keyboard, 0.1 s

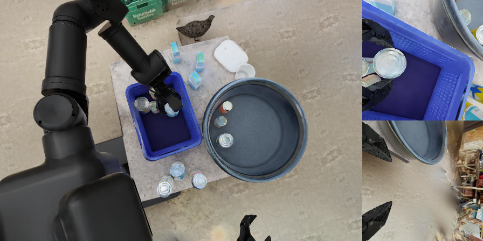R 363 908 -334, 68 59 42, 53 -1 -85, 95. L -41 1034 191, 21 94 -26, -76 -1 -65, 72. Camera 1113, 1 99 12, 100 -1 0

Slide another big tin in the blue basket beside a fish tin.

L> f1 w4 x42
